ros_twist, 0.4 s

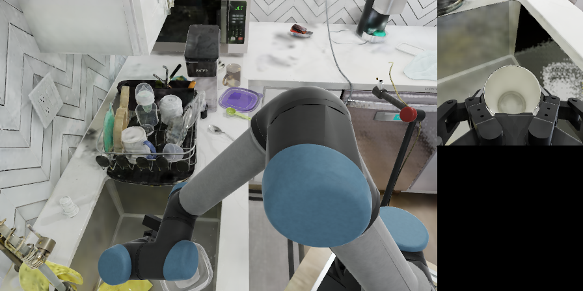R 437 259 -12, 15 -67 -73, -97 -25 2, 62. Camera 48 516 814, 48 -53 -70, -74 -67 0

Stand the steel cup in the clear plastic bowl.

twist: {linear: {x: 0.000, y: -0.002, z: -0.165}, angular: {x: 0.01, y: 0.00, z: 0.00}}
gripper: {position: 0.023}
